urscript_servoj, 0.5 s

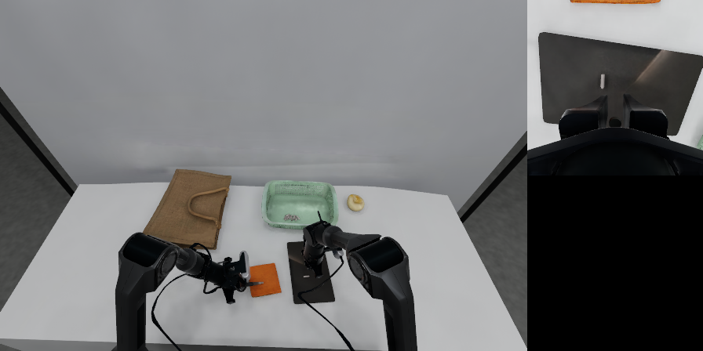R joints 21 123 -70 0 39 103, 340 -139 65, 2 2 -100, 97 23 2, 16. L joints -22 121 -42 84 -24 -28, 274 90 39, 12 -51 -85, 98 18 3, 12. Camera -89 -12 989, 67 4 -74, 4 -100 -2
servoj([0.3668, 2.1507, -1.2235, 0.0010, 0.6849, 1.7898]) # right
rq_move(215) # right
servoj([-0.3781, 2.1166, -0.7330, 1.4628, -0.4262, -0.4924]) # left
rq_move(223) # left

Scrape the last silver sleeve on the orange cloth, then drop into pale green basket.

servoj([0.3791, 2.2321, -1.1510, 0.0003, 0.5548, 1.8884]) # right
rq_move(214) # right
rq_move(255) # left
